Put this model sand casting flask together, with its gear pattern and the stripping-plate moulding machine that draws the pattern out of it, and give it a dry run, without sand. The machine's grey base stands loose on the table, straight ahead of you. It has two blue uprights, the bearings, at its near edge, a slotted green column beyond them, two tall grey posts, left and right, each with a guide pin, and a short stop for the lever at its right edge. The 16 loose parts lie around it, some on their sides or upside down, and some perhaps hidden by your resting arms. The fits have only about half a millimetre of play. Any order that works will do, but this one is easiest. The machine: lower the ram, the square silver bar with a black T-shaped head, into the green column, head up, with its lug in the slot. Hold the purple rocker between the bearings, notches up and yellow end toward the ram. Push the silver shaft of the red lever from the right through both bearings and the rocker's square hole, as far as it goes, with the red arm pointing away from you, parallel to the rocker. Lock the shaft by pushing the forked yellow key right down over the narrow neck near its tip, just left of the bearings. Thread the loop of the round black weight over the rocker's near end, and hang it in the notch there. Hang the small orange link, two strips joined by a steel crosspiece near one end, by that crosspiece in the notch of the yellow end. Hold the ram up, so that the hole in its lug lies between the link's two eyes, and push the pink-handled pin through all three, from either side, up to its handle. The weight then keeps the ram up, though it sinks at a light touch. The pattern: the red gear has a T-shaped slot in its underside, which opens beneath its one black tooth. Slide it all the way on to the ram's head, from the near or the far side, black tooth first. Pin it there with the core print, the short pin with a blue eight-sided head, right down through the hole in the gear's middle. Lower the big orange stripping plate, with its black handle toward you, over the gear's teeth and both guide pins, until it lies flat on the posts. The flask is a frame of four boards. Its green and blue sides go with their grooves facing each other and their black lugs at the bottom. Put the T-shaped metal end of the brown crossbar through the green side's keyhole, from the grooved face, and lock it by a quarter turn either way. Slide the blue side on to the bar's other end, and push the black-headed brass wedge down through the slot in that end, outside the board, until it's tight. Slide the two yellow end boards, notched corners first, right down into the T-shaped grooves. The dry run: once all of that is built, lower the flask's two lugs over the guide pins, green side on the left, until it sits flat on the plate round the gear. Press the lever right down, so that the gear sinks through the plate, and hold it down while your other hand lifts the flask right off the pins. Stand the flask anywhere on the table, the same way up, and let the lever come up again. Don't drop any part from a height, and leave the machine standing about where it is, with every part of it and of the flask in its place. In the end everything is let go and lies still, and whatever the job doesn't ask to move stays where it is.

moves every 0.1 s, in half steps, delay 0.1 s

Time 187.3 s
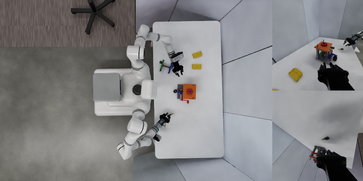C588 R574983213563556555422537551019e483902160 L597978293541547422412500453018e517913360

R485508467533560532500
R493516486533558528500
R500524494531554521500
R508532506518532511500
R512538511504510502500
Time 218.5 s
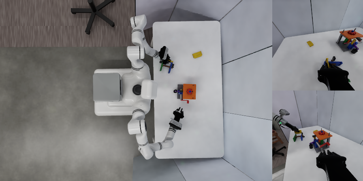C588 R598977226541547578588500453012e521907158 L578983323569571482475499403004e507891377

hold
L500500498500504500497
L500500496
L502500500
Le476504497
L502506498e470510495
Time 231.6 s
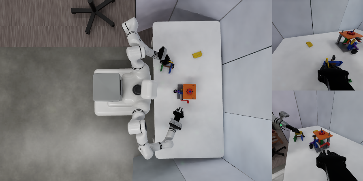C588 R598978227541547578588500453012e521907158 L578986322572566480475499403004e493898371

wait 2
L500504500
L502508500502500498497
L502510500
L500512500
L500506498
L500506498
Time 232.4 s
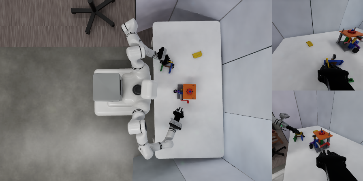C588 R598978227541547578588500453012e521907158 L578989322573566481475500403004e492900370

L502510498
L502512500
L502510498
L500510498
L500510498
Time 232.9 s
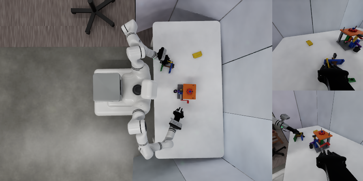C588 R598978227541547578588500453012e521907158 L578991322573566481475500403004e492901368

L500512498
L502512498
L502510498
L502510500
L500512500
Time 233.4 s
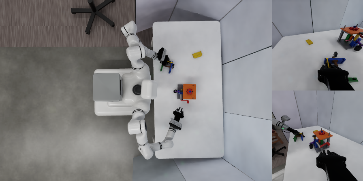C588 R598978227541547578588500453012e521907158 L579995322573566481475500403004e491903367

L500508498
L500506498
L500506498
L498506498
L500500500
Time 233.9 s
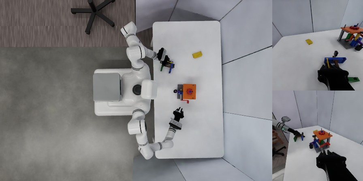C588 R598978227541547578588500453012e521907158 L579996322573565481475500403004e491905365

hold
hold
hold
hold
L500502498
L500504500
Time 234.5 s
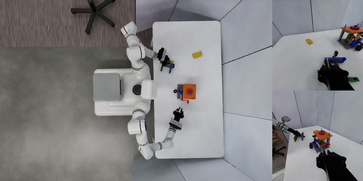C588 R598978227541547578588500453012e521907158 L579996322573566481475500403004e491904366

L500506500
L500508500
L500500500
L500500500500500500497
hold
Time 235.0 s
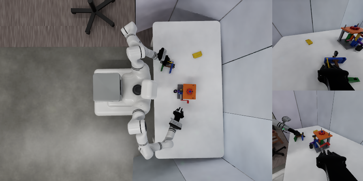C588 R598978227541547578588500453012e521907158 L580996322573565481474501403004e491905366

hold
hold
hold
L500500500500500500514
L500500500500500500508
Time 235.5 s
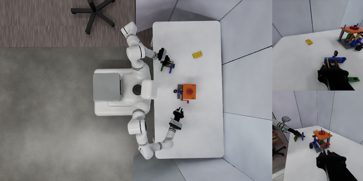C588 R598978227541547578588500453012e521907158 L580996322573565481474501403005e491905366

L500500500500500500505
hold
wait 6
L500484500
L500466500
L504456504500496502500
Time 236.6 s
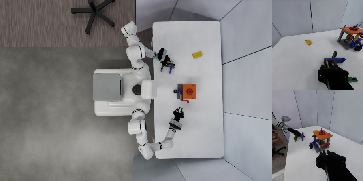C588 R598978227541547578588500453012e521907158 L579993322573565481475500403012e494903367

L510450506500494506500
L534460512500488510500
L555470519499482514500
L577478520499478516500
L589486522499478516500
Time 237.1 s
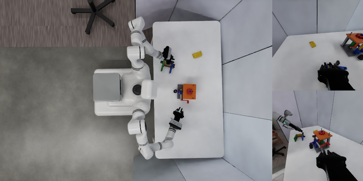C588 R598978227541547578588500453012e521907158 L587985325568572488487497401012e507897373

L607492525501474516500e623490486
L615500531501472516500e624488470
L619508523499470516500
L621514526501468516500
L611522519501470514500
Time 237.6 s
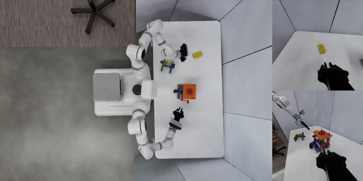C588 R598978227541547578588500453012e521907158 L616987334555583508518497402012e539894365

L595532514499472512500
L562532503500480508500
L536526494500488504500
L514516493
L506504494
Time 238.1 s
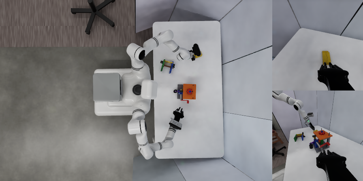C588 R598978227541547578588500453012e521907158 L630994337547587517534500406012e554896352

L504498496
L504496498
L504496498
L504496498
L504498498
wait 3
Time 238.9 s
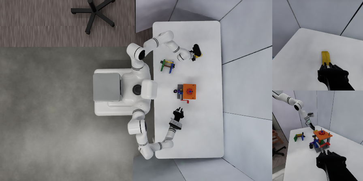C588 R598978227541547578588500453012e521907158 L630994337547587516533500406012e555896350

hold
L512504503500500502540
L520510505500500502540
L516506503500498500531
L506512498500500500513
L504516498
